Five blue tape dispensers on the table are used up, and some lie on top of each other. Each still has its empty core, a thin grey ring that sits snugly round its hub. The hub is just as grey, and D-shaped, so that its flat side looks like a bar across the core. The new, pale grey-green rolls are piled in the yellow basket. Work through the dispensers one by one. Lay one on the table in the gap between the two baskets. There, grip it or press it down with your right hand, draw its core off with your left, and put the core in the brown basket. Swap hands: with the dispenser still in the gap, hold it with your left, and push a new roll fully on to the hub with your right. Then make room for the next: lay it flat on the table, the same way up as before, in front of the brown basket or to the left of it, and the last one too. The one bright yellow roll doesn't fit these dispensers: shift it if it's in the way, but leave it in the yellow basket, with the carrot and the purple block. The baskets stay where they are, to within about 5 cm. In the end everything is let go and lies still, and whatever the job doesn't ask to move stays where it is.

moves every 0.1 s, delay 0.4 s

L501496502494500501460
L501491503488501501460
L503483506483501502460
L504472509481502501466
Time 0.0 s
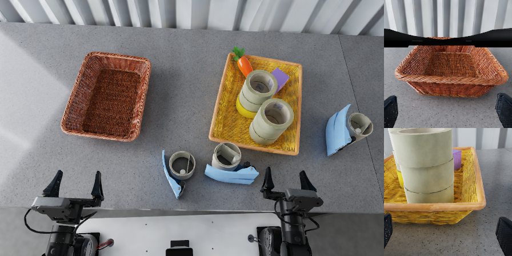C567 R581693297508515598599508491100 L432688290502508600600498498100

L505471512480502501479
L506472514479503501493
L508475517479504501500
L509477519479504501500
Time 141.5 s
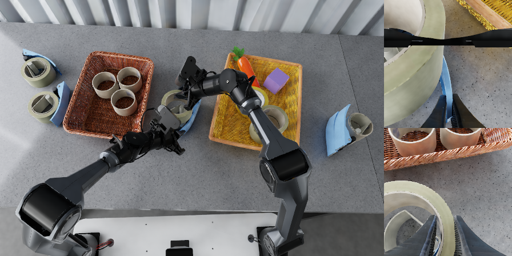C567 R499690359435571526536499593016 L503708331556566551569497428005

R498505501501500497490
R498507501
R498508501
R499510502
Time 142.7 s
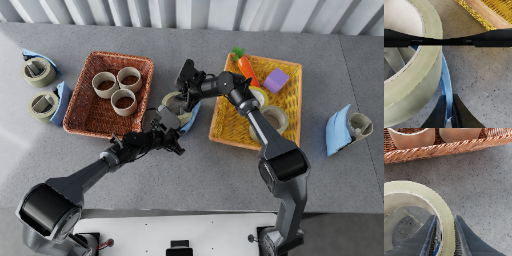C567 R499694359437573527535496593016 L503708331556566550568497427005

R501519502
R502522503
R501520503
R501512502
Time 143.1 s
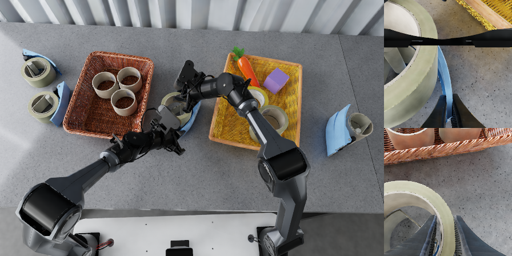C567 R498695360436572527536497593016 L503708331556566550569497427005

R501507502
R501505502
R501505502
R501505501
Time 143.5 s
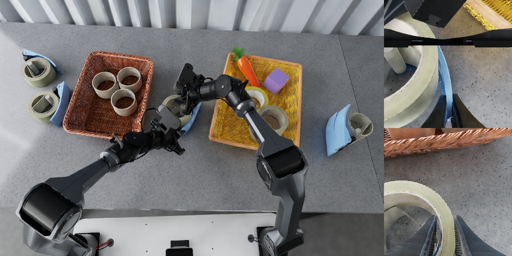C567 R498699360437573526535497594016 L503708331556566550569497427005

R501505501
R501504501
R501502501
hold
hold
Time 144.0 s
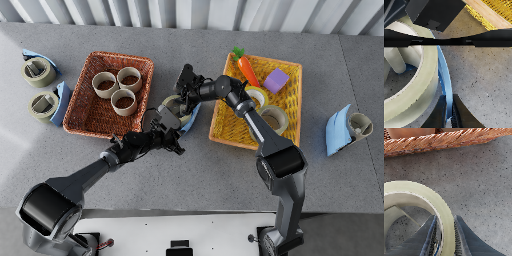C567 R498700360437573526535497594016 L503708331556566550569497427005

hold
R501500501500501500514
hold
hold
R500501498499500500491
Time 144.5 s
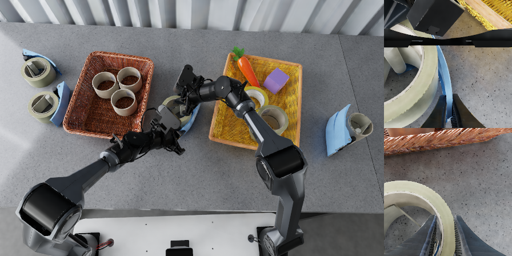C567 R498701360437573526535497594016 L503708331556566550569497427005

R500501497499499500491
R500501497499499500495
R500501497
R500501497
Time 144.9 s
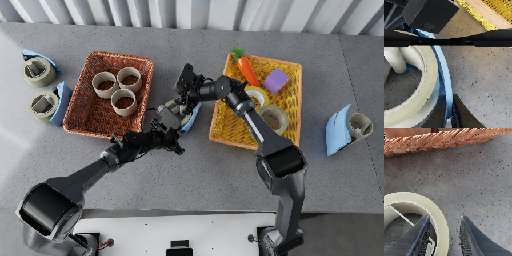C567 R498700361437572528536496593024 L503708331556566550569497427005

R500501497
R501494499
R502487501499500500500
R505489505499501501500
R509495509499502501500
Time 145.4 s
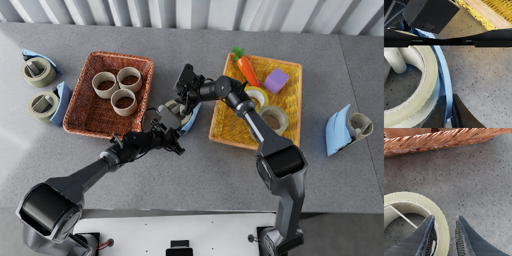C567 R498701361437572527536497593020 L503708331556566550569497427005

R508510508
R504523506
R500529503
R499530503
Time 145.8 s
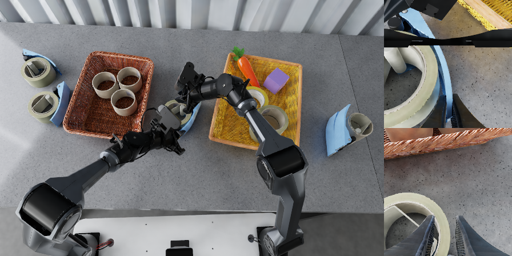C567 R499698361436572526536499593020 L503708331556566550569497427005

R499520503
R499513502
R500508501
R501503500
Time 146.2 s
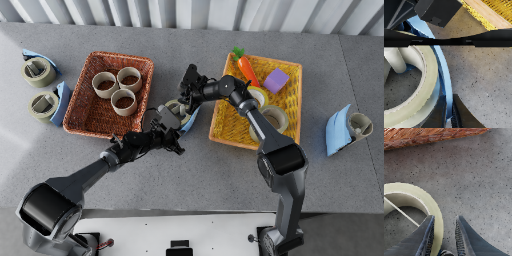C567 R500704362436572526537499593020 L503708331556566550569497427005

R506493498
R511483495
R517477493
R520472492
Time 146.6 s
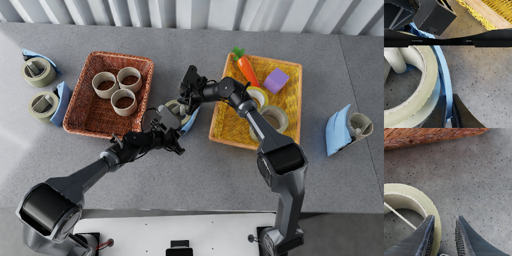C567 R500704362435571527537498593020 L503708331556566550569497427005

R514480495
R507491497
R502500498
R501502498
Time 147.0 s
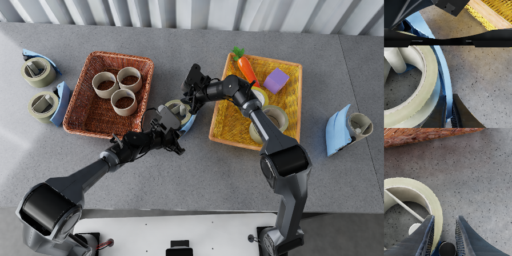C567 R505699361436572526537499593020 L503708331556566550569497427005

R501502498
R501502499
R500502499
hold
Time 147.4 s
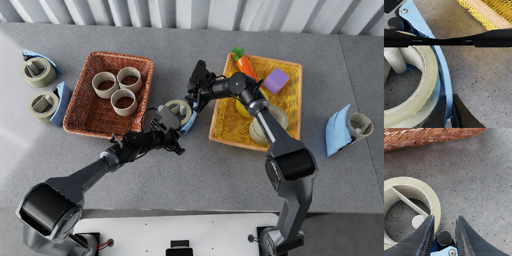C567 R506696360436572527537499593020 L503708331556566550569497427005

hold
hold
R510498499499506499500
R521495498499511498500
R532491499500517498500 L499489504503499499495
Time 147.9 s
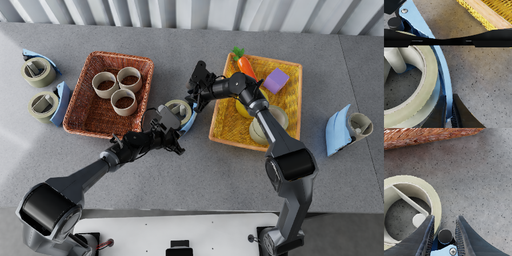C567 R507696360436572526537499593020 L503708331556566550569497427005

R539488502501521499500 L498479508505498499495
R542488502501522499500 L494467513507497498495
R543489502501523499500 L492455518508497496496
R543490503501523498500 L489446521510498493495
R543491503501522498500 L487443520510499492495
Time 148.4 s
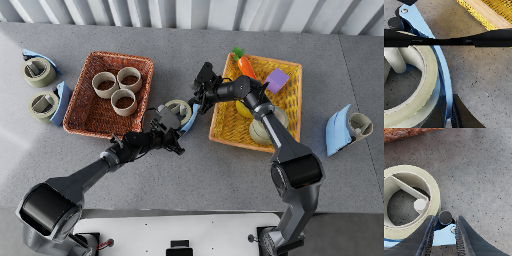C567 R513695358441574532548501588020 L503708331556566550569497427005

R543492504501522499500 L483445516510498492495
R543492504501522499500 L480447513509497493496
R543493504502522498500 L474451508507495494495
R543493504502522498500 L470455505506493495495
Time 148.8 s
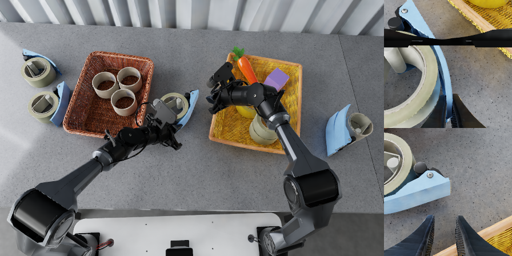C567 R528690357453576545570501572020 L499698335557561554570498429005

R543494505503521498500 L465463502505491497496
R543494505503521498500 L462471499503490498495
R543494505503521497500 L458479498502488498495
R543494506503520497500 L457483498502487499495
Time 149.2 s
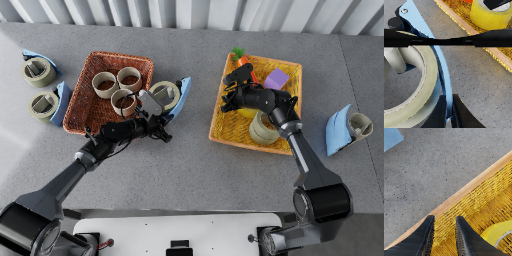C567 R540688356463577552583502556020 L492687336559556558571498430005

R543495506503520497500 L456486499502485499495
R543496505503520497500 L455488500502485499495
R543497504502519496500 L454490502502484499495
R543497504502519496500 L453492503503484499496
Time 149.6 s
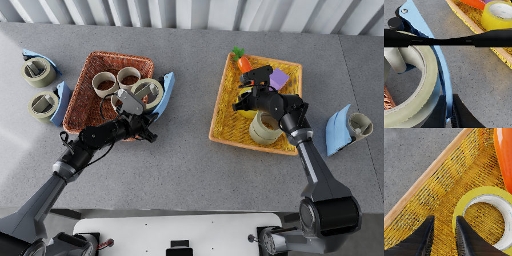C567 R554685355478578559595503531020 L479680332554555564577498437005

R542497503502518496500 L453494504503483499495
R542497503502518496500 L453495505503483499495
R542498503502518495500 L452496505503483499495
R542498503502518495500 L452497506503482499495
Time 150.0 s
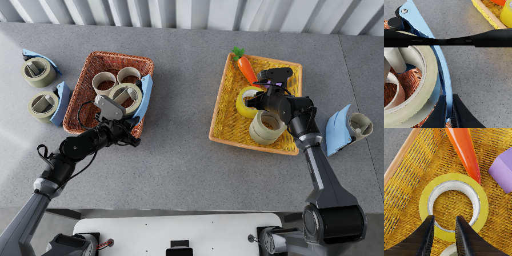C567 R567683354492578562600503509020 L466679328545556569585497448005

R542498503502517495500 L451498506504482500495
R542497503502517495500 L451499507504482500495
R542496503502516494500 L450500507504482500496
R542495504502516494500 L450500507504483500495
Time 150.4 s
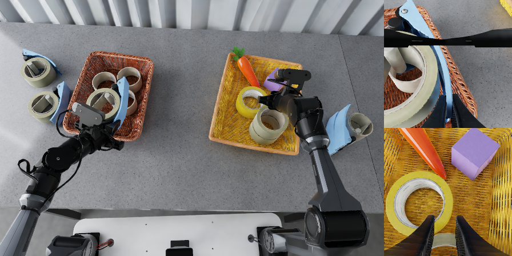C567 R577682353504579561599503489020 L454680325536557574591497459005

R542494505502516494500 L449500507504483500496
R542495505502516493500 L450500507504483500495
R541497505501516493500 L450501507503483500496
R542499505500515493500 L450503506503483500496
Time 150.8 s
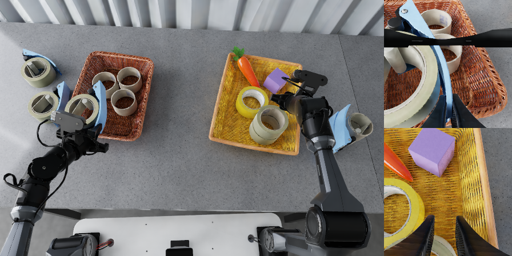C567 R589683350517580558595503468020 L440683323524557579596496474005

R542499505500515493500 L449503506503483501495
R542499505500515493500 L449504505503484501495
R542499504500515492500 L448506505503484501495
R542499504499514492500 L447508505502483500495
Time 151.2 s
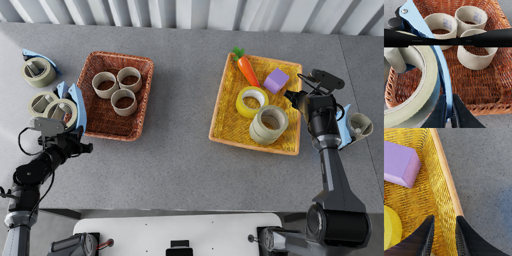C567 R601681349530579553585504447020 L424685322510556582599496491005

R542498503499514492500 L448510505501484500495
R542498503499514492500 L448512505501484499496
R542498502499514492500 L450514504500485499496
R542498501498514492500 L452516503499486499495
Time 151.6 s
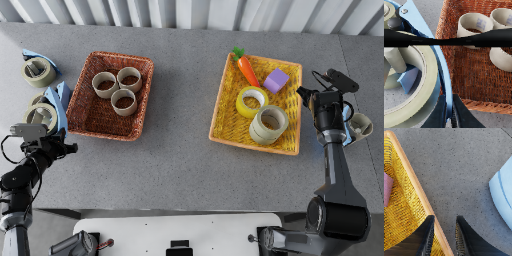C567 R609680348538579548575504434020 L412687320499554584600497503005

R542497501498513492500 L455521503496488499496
R540497501497512491500 L461523503495491498495
R532497501497508491500 L473516504497495498495
R527497502497506491500 L480513506496498498496
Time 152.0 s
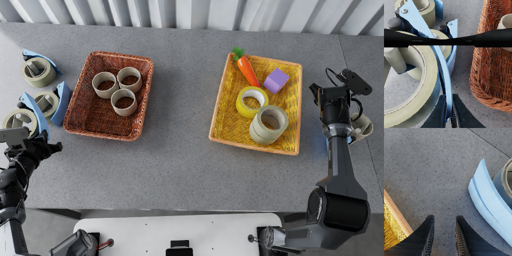C567 R620680347547579539560505420020 L396691319483554582598498521005

R525497502497504491500 L485512507496499499496
R524497502497504491500 L488513507495500498495
R523497502497503491500 L490513505495500498495
R521497503497501491500 L491508505497500498496
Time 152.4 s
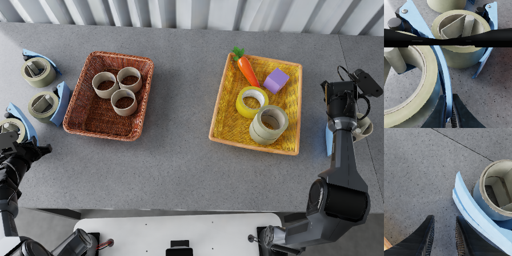C567 R627680346551580532549504413020 L387699318479560577596497529005

R519497503497500491500 L493505505
R517496503497500491500 L494504506
R517496503497500491500 L496505506
R517496503497499491500 L496506506
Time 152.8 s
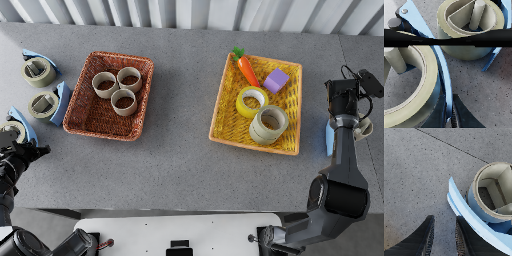C567 R629680346552580530545504411020 L385704318480565573596497528005

R517497503497499491500 L497508505
R515496502497499492500 L497508504
R511495502498499493500 L498506503
R509495502499499494500 L499503504
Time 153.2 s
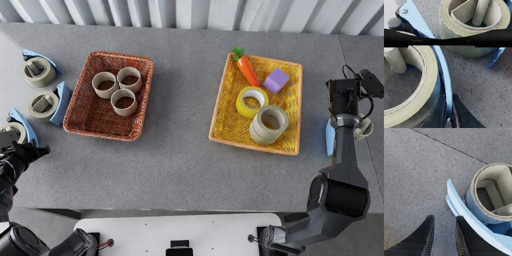C567 R630680346553579529544504410020 L384706318481566573596498528005

R508495501499499494500 L499501504
R506496502500499496500 L500500504
R503498502 L500500504
R501499502 L500500504
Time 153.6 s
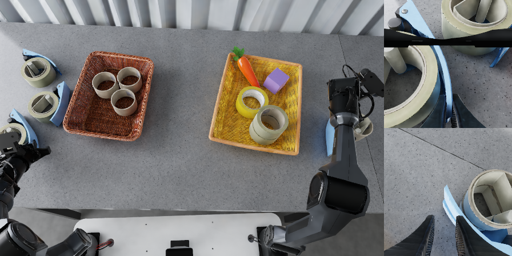C567 R632680346556578528544500410020 L383708318480566573596498529005

L500500504
L501500503
L501500502
L501500502
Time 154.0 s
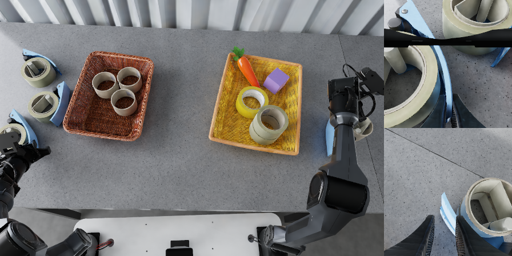C567 R634679346558576528545499411020 L383708318479566572596498529005

hold
hold
hold
hold
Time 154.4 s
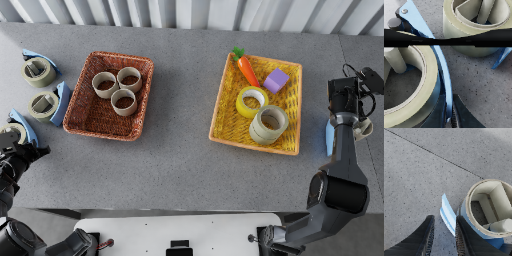C567 R634679347559576528545499411020 L383708319480565573596497529005

R511502501499504502540 L501500500499500500514
R522504502498509503540 L501500500499500500510
R532508501497514505530 L501496500499500500506
R534511498497515506511 L502493499
R523509497497511505500 L502493499
